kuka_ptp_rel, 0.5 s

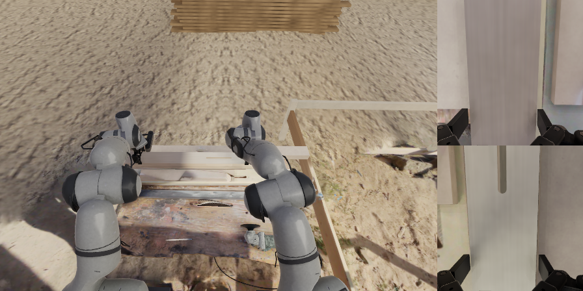R joints 22 47 -16 -78 13 122 -89, 722 -178 83, 0 0 -100, 100 2 0, 88. L joints 3 43 9 -85 -8 128 102, 709 429 80, 0 0 -100, -100 -2 0, 88. Camera -53 -33 1150, 63 1 -78, 3 -100 1

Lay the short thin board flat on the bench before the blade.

R: PTP_REL {A1 -0.23, A2 -8.96, A3 -0.82, A4 -6.73, A5 -1.99, A6 -2.05, A7 -1.12}
L: PTP_REL {A1 -3.69, A2 -5.79, A3 -0.44, A4 -7.12, A5 1.22, A6 1.44, A7 -4.11}
